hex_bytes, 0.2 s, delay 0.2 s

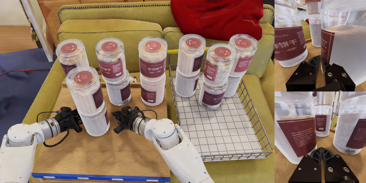R -140 822 573, -74 34 58, 62 0 79, 0. L -256 819 585, 71 34 62, 65 0 -76, 0. Camera 966, -3 76 65, 100 4 0

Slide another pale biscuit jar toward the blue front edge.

7F57717CB800800800FFF7FE8AD7F683D8027E9FF6
